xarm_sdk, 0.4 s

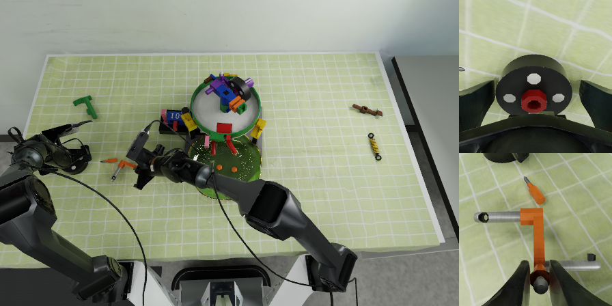R 313 245 68, 28 63 -72, 91 -41 0, 14. L 355 478 19, 23 9 -97, -32 95 1, 101. Camera -3 1 868, 41 -4 -91, -4 -100 3
right.set_servo_cartesian([312.8, 244.8, 68.2, -179.8, -43.8, 65.6])
right.set_gripper_position(121)
left.set_servo_cartesian([354.8, 478.0, 19.1, 179.3, 14.1, -161.5])
left.set_gripper_position(846)

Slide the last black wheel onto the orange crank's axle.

right.set_servo_cartesian([312.8, 244.7, 68.0, -179.8, -43.8, 65.6])
right.set_gripper_position(0)
left.set_servo_cartesian([357.3, 477.5, 18.4, 179.3, 15.0, -161.7])
left.set_gripper_position(848)
